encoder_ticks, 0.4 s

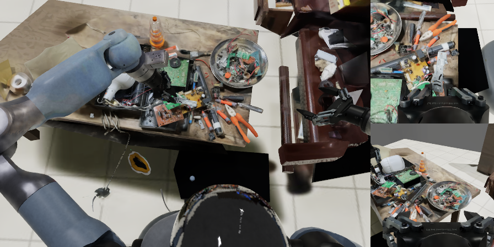R joints -127 20 102 116 64 -32 -41, 426 -331 253, 63 56 -54, 66 -75 -2, 103. L joints 137 47 -104 -90 -44 31 62, 489 66 152, -4 -42 -90, -99 11 0, 23. Camera 44 48 1061, 36 -1 -93, -4 -100 0
603,2279,3204,3368,2780,1687,1584,103,3610,2583,864,1022,1549,2399,2751,23

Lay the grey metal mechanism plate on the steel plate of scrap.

588,2013,3184,3324,2875,1687,1651,103,3610,2583,864,1022,1549,2399,2751,18
